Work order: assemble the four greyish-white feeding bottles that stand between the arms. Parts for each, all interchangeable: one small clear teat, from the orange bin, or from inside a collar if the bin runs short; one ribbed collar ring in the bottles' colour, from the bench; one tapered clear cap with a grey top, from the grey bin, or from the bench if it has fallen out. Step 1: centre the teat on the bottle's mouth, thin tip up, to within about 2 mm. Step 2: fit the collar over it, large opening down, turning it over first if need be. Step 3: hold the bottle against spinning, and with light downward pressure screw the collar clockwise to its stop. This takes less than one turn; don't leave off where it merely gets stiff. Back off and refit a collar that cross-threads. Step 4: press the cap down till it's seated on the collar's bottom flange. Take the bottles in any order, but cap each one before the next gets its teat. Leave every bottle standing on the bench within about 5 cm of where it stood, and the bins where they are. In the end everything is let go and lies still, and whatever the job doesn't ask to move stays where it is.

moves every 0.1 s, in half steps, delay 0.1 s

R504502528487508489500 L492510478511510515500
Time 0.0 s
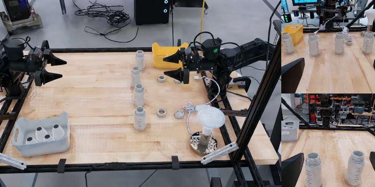C543 R525661465401510505504492600079 L424661461599515503503502400080

R510502553474516478500 L487518457522518531500
R516502587457526463491 L479532431537530548493
R519502607449534455491 L472538420544538557493
R520502617445540452488 L470540410546544561491
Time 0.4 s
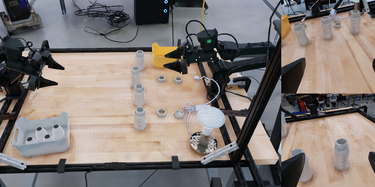C543 R527661478406531514518510598074 L421665451592538492485518403076

R520502617445542452492 L468540410546544561494
R522504617447544454489 L468540410544548559492
R522502617449546453493 L468540412542550559495
R522514615453550453490 L468540410540552561493
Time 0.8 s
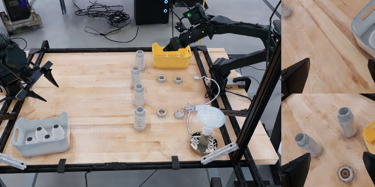C543 R532662505433571520558533574060 L413675431557581486439530427064

R520524611455552453493 L468538412538554562495
R519546601459554451490 L466540414534554562492
R518564593459554451493 L466536416532552560495
R518576585462554450490 L473528434525542546495
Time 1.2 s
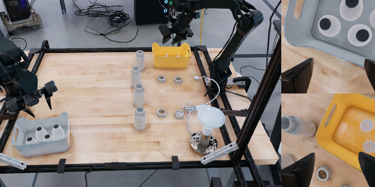C543 R535672525470594513590524537048 L407682414514599495409511461056

R518576583467554452493 L481520451516532535500
R514562561475542462493 L492512476509516517500
R511544545484532473500 L497504492502504506500
R504522522491514487500
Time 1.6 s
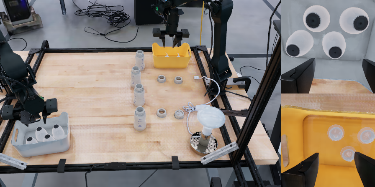C543 R538684537497600501600503507041 L405685407498600501403499475053

R501506508498504496500
hold
hold
hold
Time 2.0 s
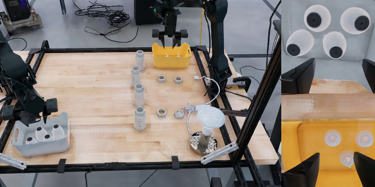C543 R538686539500600498600500502040 L405685408499600502403499474053

hold
R496526502 L502524498
R494554502 L506546496
R496570500 L504558496
R500566500 L502556500
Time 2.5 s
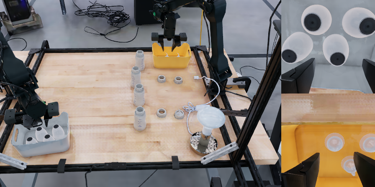C543 R538692539500600498600500503040 L405691407499600501404499474053

R500550502 L500542502
R500534500 L500528500
R500516502 L500514500
R500506500 L500506500
